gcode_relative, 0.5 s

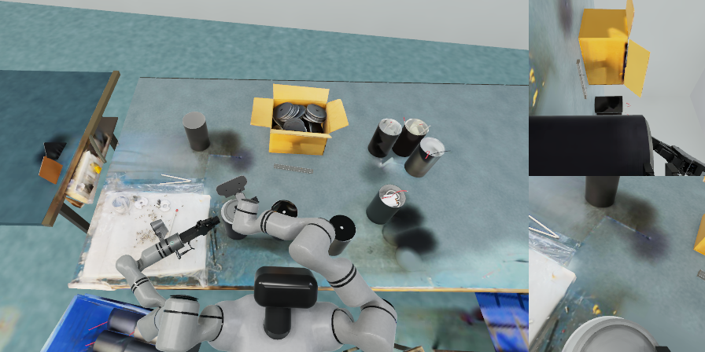R 421 104 185, 53 5 -85, 41 -89 20, 0. L 353 215 170, 55 -84 0, 0 -1 100, 18. Camera -82 45 1189, 53 0 -85, 2 -100 2

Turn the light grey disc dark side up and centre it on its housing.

T1 G91 G1 X-0.2 Y0.6 Z-7.7
T2 G91 G1 X0.0 Y0.0 Z0.0 A0.0 B0.0 C0.0 S19.0
